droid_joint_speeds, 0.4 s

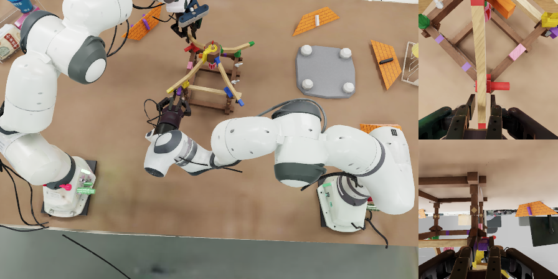R joints 88 52 -5 -83 -75 102 -45, 318 129 133, 96 -12 -26, 13 99 0, 23. L joints -42 37 11 -80 -21 111 119, 556 97 179, -19 -15 -97, -61 79 0, 28. Camera -262 -6 1205, 35 0 -94, 5 -100 2

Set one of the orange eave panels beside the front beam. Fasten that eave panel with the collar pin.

[0.02, -0.01, 0.04, 0.01, 0.01, -0.05, 0.00, 0.73, 0.00, -0.03, 0.01, 0.03, 0.01, -0.06, 0.00, 0.69]
